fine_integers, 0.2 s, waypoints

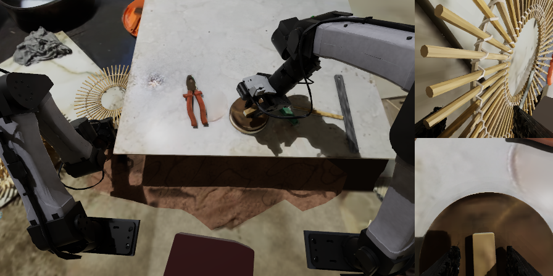R 344 -78 201, -25 50 -83, 90 44 -1, 37. L 358 414 28, 77 16 -61, 60 12 79, 51. Camera 59 16 703, 36 5 -93, 6 -100 -3
34389,-7750,20137,-13836,-22051,-4176,3661,35788,41432,2813,15241,18688,9110,5118

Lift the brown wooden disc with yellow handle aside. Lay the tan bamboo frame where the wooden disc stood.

34347,-8114,18784,-14240,-22194,-3923,0,35468,41420,4232,15025,18466,9357,2664
